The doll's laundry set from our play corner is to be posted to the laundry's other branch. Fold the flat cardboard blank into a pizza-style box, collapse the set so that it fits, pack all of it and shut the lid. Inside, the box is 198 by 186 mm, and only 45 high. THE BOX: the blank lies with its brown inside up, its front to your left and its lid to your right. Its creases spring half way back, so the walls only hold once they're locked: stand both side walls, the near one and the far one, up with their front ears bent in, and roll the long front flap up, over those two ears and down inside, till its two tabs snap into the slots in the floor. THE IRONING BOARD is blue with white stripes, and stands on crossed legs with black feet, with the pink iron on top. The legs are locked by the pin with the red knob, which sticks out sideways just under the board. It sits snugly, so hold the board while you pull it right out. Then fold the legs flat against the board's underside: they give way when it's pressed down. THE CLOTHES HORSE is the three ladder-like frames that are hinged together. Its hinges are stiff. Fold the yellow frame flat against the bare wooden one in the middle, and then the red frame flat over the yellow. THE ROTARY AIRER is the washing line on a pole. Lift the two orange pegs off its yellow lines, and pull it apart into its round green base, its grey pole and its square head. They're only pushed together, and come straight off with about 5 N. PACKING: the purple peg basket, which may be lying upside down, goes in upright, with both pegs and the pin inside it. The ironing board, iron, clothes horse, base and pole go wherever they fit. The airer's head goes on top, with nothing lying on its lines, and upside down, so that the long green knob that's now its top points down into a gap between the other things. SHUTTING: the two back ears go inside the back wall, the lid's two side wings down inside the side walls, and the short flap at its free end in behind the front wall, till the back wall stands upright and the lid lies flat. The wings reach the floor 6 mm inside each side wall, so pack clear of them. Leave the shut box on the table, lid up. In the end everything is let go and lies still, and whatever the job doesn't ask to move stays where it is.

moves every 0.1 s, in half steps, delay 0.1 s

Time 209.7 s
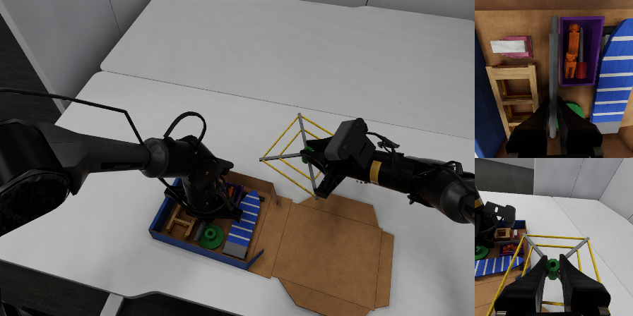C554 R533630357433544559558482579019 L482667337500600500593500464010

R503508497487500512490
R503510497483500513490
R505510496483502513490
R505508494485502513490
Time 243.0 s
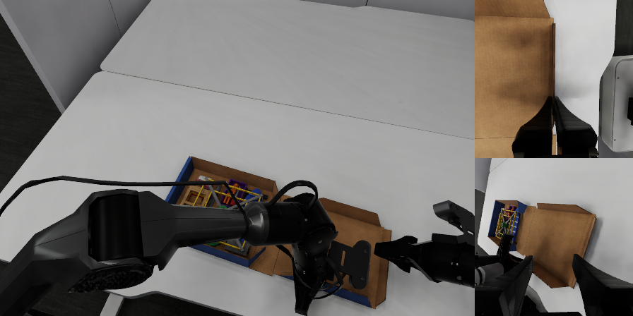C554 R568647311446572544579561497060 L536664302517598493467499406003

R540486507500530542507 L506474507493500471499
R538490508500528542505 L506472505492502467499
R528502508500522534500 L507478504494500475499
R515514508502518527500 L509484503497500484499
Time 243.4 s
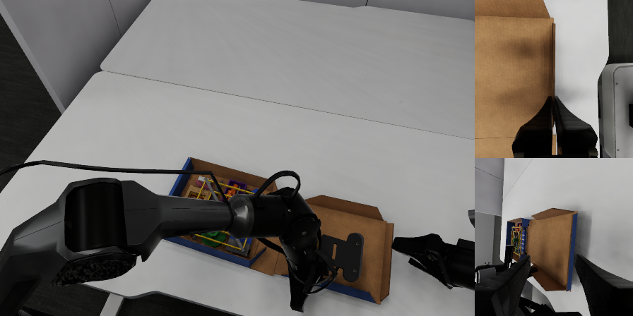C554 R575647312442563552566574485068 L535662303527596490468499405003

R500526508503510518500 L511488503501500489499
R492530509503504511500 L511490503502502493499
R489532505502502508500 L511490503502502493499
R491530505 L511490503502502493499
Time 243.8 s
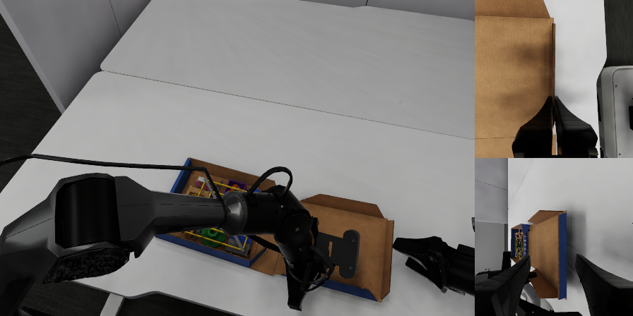C554 R576651313440557556557580481068 L535661303531594489468499405003

R493526504 L511490501502502493499
R493520504 L509490502502502493499
R491516505 L507492504
R490514503 L507492502
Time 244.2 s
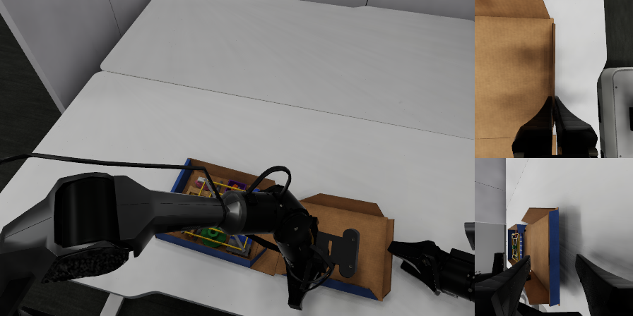C554 R576657313440557557557580480068 L535661303532594488469499405003

R490516503 L505494503
R492516502 L502494501
R492508502 L500496500
R494502502 L500496500
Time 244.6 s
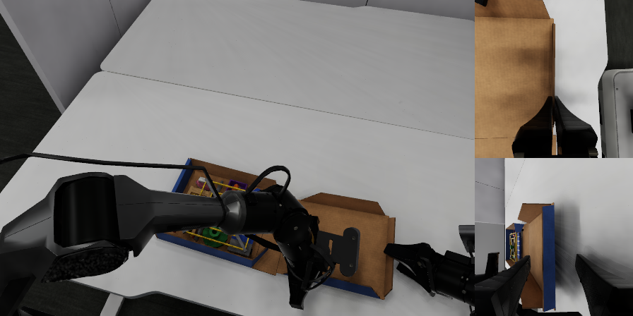C554 R575659313440557557557580480068 L536660304533594489469500405003

R494498502 L500496500
R494498502
R494498502
R494498502
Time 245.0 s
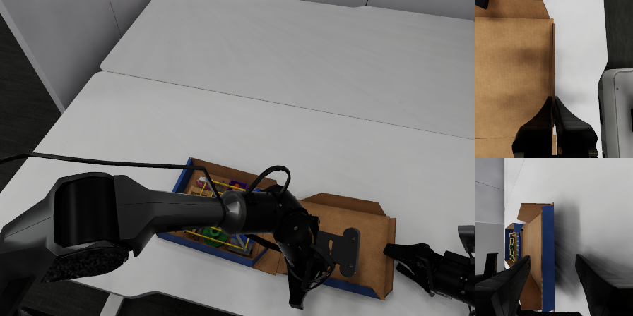C554 R575660313440557557557580480068 L536660304534594489469500405003

R494498502
R496498501
R496496501
R496496501
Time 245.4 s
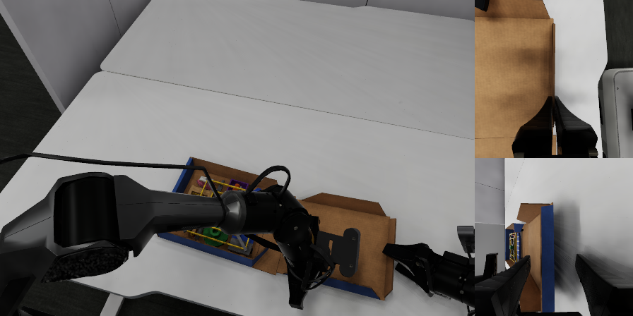C554 R575660313440556557556580480068 L536660304534594489468500405003

R498496501
hold
hold
hold
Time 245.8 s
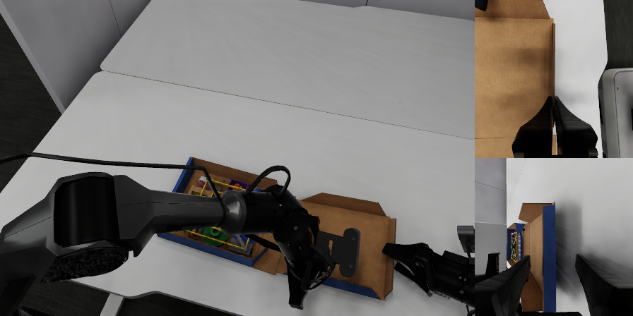C554 R574660314439555557555581480068 L536660304534594489468500405003

hold
R481494512
R461490524
R456486526
R465486523
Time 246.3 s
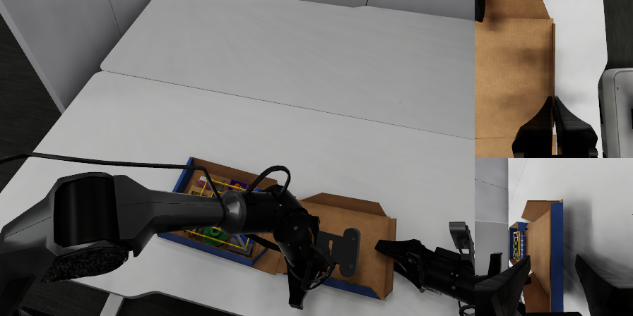C554 R570659316437554556554582482068 L536660304534594489468500405003

R484484515
R497484509
R503488503 L500500500498500501521
R505492503 L499502498499500502521
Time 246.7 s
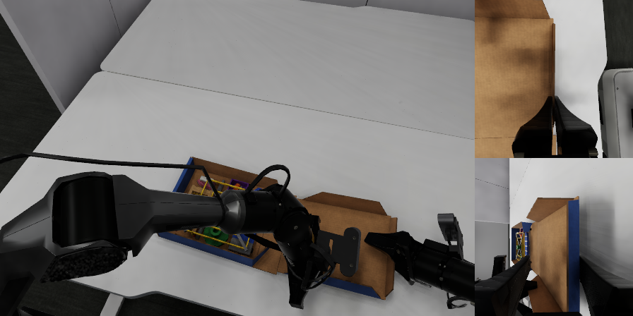C554 R566656318438554557554582481068 L536660304534593489468501405006

R504496501 L498504499499498502513
R504496501 L495508497
R504496501 L495508497
R504498501 L497508497
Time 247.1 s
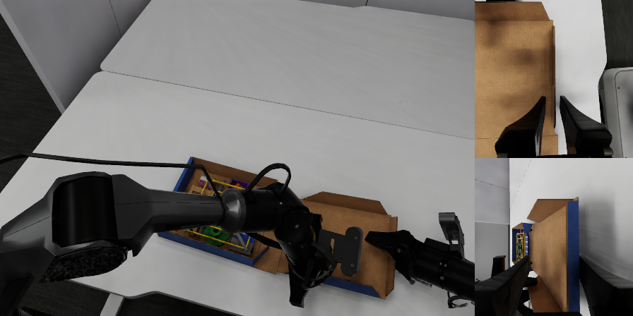C554 R566656318438554557554582481068 L537659304534593489467501406022

L497508497
L497508497
L489478499
L481448499
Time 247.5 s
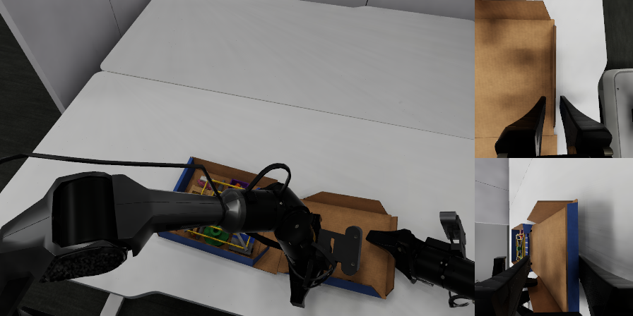C554 R567655318439555557555581480068 L537659304534593489468501405022

L478434502500498500500
L461436497499488496500
L445452491498478494500
L431464487500470492500
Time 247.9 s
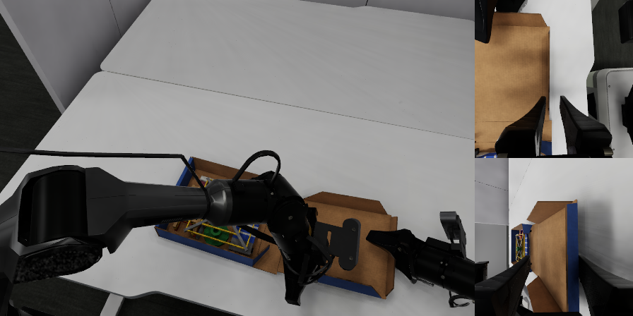C554 R567655318439555557555581480068 L532650302534593489471499404022

L438468487501468489500
L448470486502470487500
L472478492501480489500
L478482496502484491500
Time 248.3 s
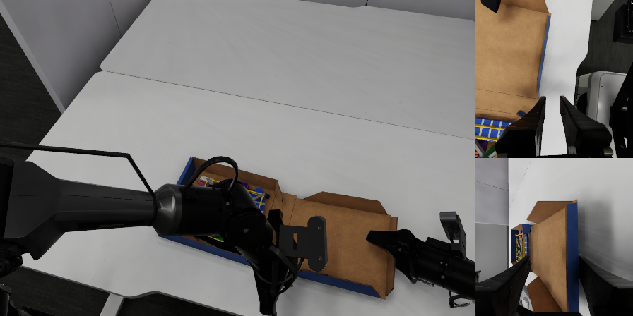C554 R567656318439555557555581480068 L520645299537593494487499401022

L478484496502484491500
L478484496502484491500
L482484497503488491500
L487486498504490493500
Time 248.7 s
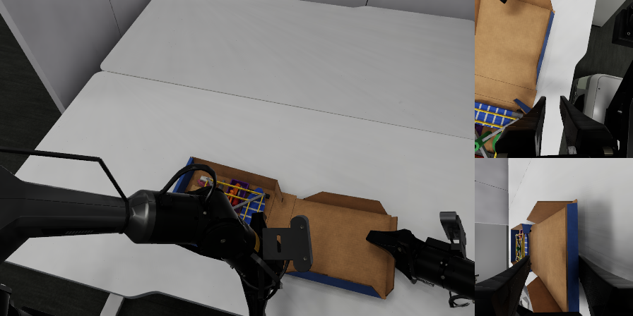C554 R567656318439555557555581480068 L515644298540592497495499400022

L489488499502492493500
L489488499502492493500
L489488499502492493500
L491488498502492493500
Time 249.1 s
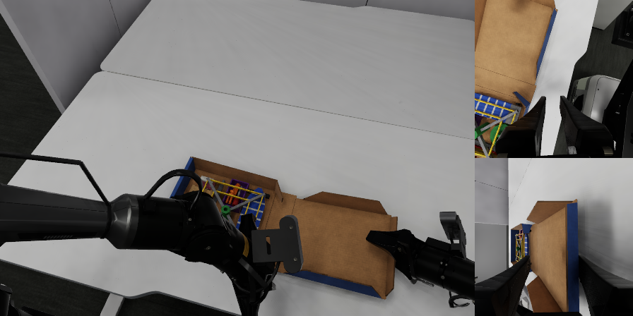C554 R567656318439555557555581480068 L512642297541591499500499400022

L496490501502494493500
L502492501503498495500
L505492503503500495500
L507492502503500495500
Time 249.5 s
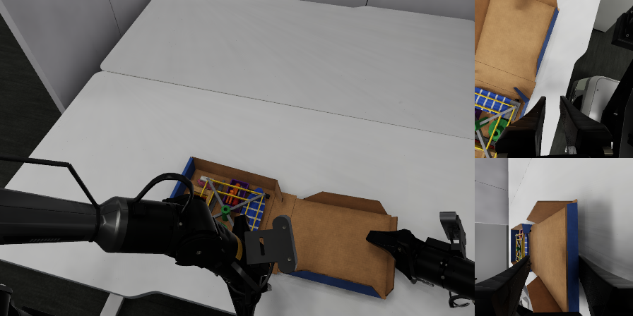C554 R567656318439555557555581480068 L511642297541591501503499400022

L507492502503500495500
L507492502503500495500
L505494503
L503496503
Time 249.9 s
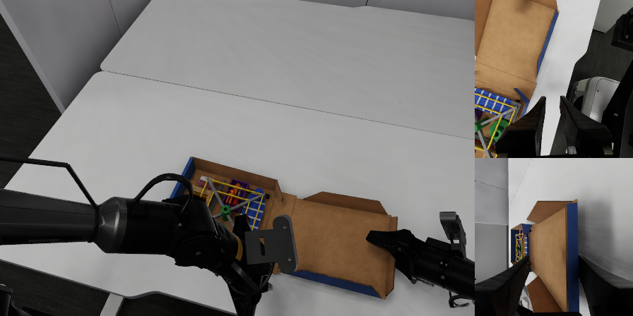C554 R567656318439555557555581480068 L511641297542591501503500400022

hold
hold
R490470503 L473498502499490498500
R483442505 L449494503499480498500
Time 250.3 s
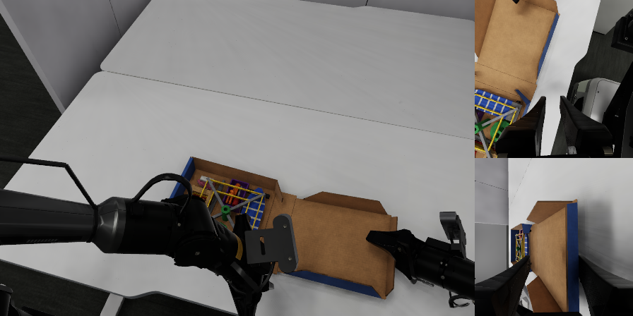C554 R567655318440555557555581480068 L511641297543590502504500400022

R477422507 L433490505499472496500
R483440505 L453492504499478498500
R478438509 L452496514499478498500
R470430513 L442498523498476501500
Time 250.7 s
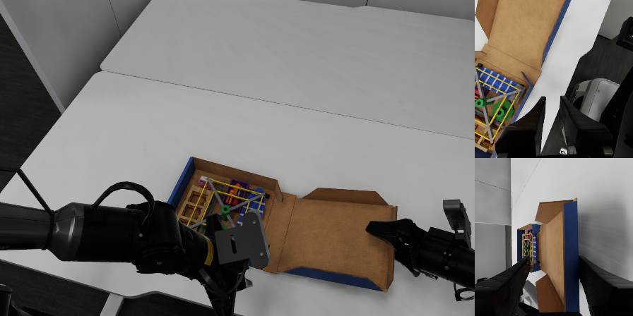C554 R564646319440556557556580479068 L502639298544590507516500401022

R463418517 L428500532498472501500
R472438512 L445500527498478501500
R468440512 L444502529498478501500
R460436514 L438502535499476502500
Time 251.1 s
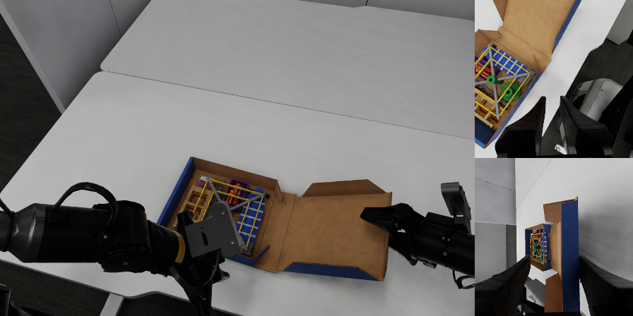C554 R558635320440556557556580480068 L492639301543590512528500404022

R451426517 L427502541499472502500
R467446514 L444502529499480502500
R463452517 L442504528499480502500
R456450521 L432506531497476505500
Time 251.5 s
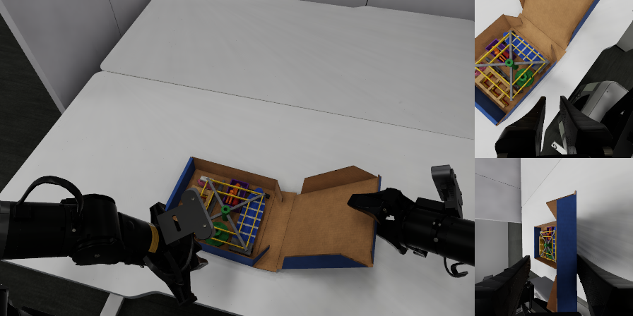C554 R551627321438556556556581481068 L483639306542589517538500408022

R447440526 L419506537497472505500
R463454522 L437506527497478505500
R459460525504504501500 L437508525498478507500
R450460528504504501500 L429506529498476507500
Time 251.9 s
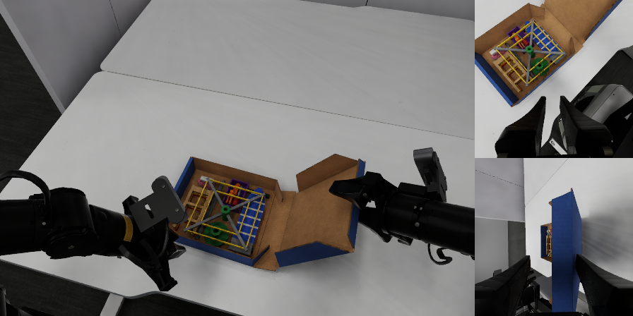C554 R542619324438556555556581480068 L472638311539589522551499414022

R439452533504506499500 L417506535496472507500
R457460530504506501500 L434508524495480506500
R455468530504506501500 L436508523495480506500
R445472533504504499500 L430508525495478504500
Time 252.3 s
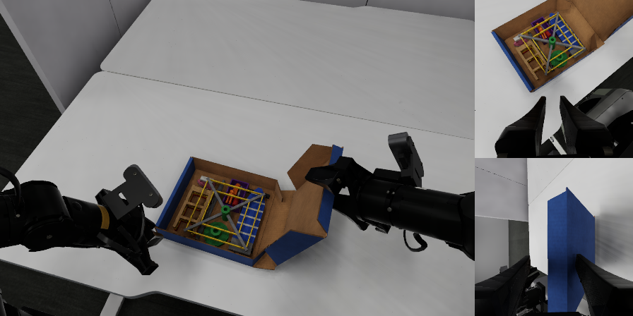C554 R532614326438556555556581481068 L461638317534590528562501421022

R432470537504504499500 L419508530493472504500
R453478533502506499500 L441508518493480504500
R451490533502506501486 L452510523489482503500
R442498536502506501486 L455512532484480503500
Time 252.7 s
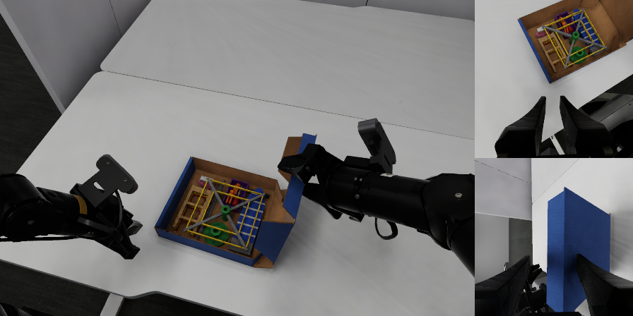C554 R521611329438556555556581482065 L451639322530590531571500430022

R429500542502506501492 L452516542480478502500
R450496536502506501500 L471512529484484501500
R450504536500506500486 L486512531480486497508
R442512538499506498486 L495514539476486497508
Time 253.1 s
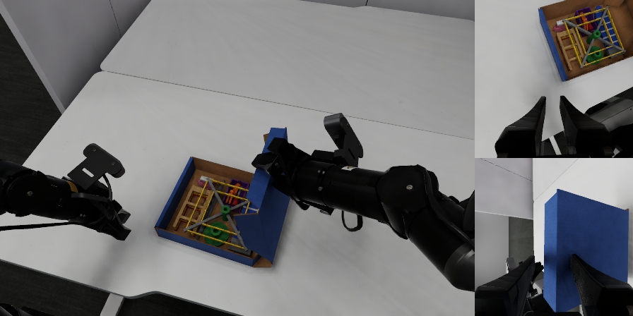C554 R511612332438556555556581482054 L444640327526592528578497438022

R433518541501504498493 L495516547472484496500
R433528541498502494486 L503518551469484495505
R435538540497502490487 L507520552467484493505
R444538537497502489493 L509520545467486493500
